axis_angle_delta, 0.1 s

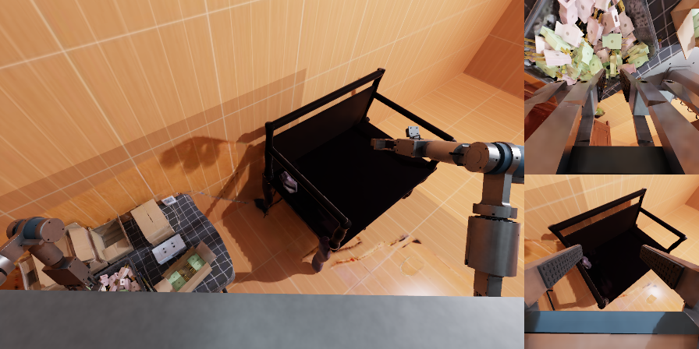R 639 -398 468, 76 1 -65, 0 -100 -1, 93. L 221 543 136, -26 -15 -96, 2 -99 15, 24. Base. Camera 54 0 1048, 61 1 -79, 1 -100 0

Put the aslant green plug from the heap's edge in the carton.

right position: 0.0 0.0 0.0; rotation: 0.33 0.47 0.82 0.1
left position: -0.2 0.1 -0.1; rotation: 0.42 -0.84 -0.34 1.5; gripper: 2.4
base: 0.0 0.0 0.0
